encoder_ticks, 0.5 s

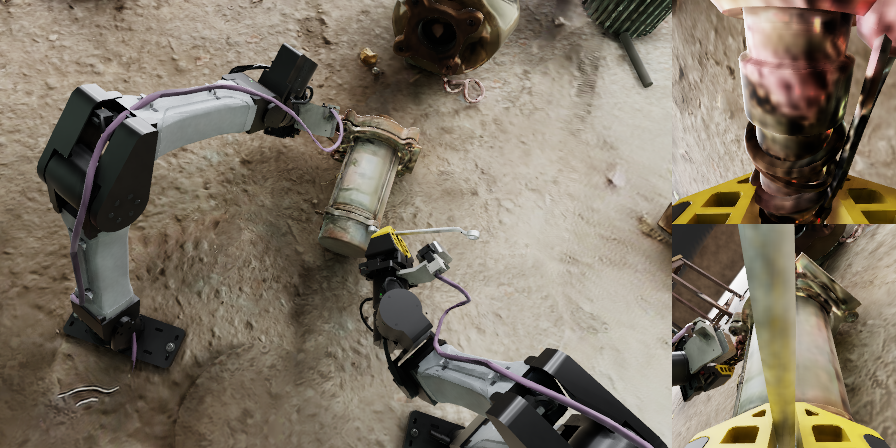R joints 56 93 18 66 42 53, 285 -78 127, 96 25 -11, 9 -68 -72, 8. L joints -19 116 84 -21 -13 71, 502 177 88, 64 2 -77, -77 -7 -63, 27. Camera 0 -13 747, 40 4 -91, 30 -95 9
2688,3104,2253,2802,2523,2646,8,1832,3368,3005,1813,1898,2852,27

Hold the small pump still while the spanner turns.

2709,3082,2298,2666,2581,2608,0,1830,3367,3010,1809,1894,2860,0
